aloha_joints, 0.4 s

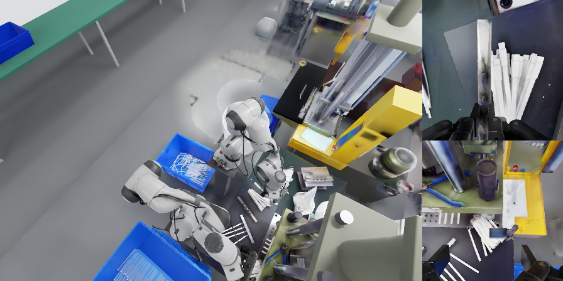R joints -3 -64 -7 -162 -3 126 -9, 348 -333 461, 48 0 -88, 2 -100 1, 88. L joints -13 -10 -11 -164 -3 153 -4, 326 151 160, -1 1 -100, -30 -95 -1, 14. Camera 191 -369 1555, -26 43 -87, 86 51 0
[-0.219, -0.177, -0.183, -2.867, -0.050, 2.677, -0.062, 0.16, -0.058, -1.123, -0.125, -2.831, -0.050, 2.205, -0.159, 1.00]

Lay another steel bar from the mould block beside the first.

[-0.342, -0.180, -0.296, -2.876, -0.111, 2.697, -0.157, 0.00, -0.058, -1.123, -0.125, -2.831, -0.050, 2.205, -0.159, 1.00]
